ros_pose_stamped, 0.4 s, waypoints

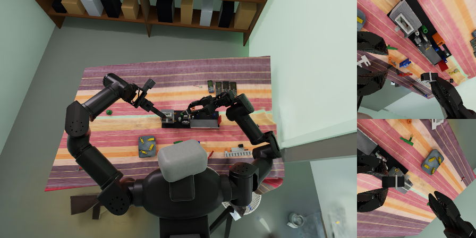R 428 -77 292, 4 71 -71, 78 43 47, 25. L 395 87 299, -29 -63 -72, -58 -49 66, 32. Camera 66 0 1286, 30 0 -96, -5 -100 -2
right_pose: {position: {x: 0.4277, y: -0.0770, z: 0.2915}, orientation: {x: -0.404, y: -0.831, z: -0.353, w: 0.148}}
right_gripper: {position: 0.0246}
left_pose: {position: {x: 0.3946, y: 0.0870, z: 0.2994}, orientation: {x: 0.862, y: -0.344, z: -0.019, w: 0.373}}
left_gripper: {position: 0.0321}

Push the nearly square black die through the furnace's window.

right_pose: {position: {x: 0.4416, y: -0.0451, z: 0.2033}, orientation: {x: -0.592, y: -0.744, z: -0.261, w: 0.168}}
right_gripper: {position: 0.0000}
left_pose: {position: {x: 0.3604, y: 0.1486, z: 0.2304}, orientation: {x: 0.864, y: -0.389, z: 0.188, w: 0.259}}
left_gripper: {position: 0.0331}
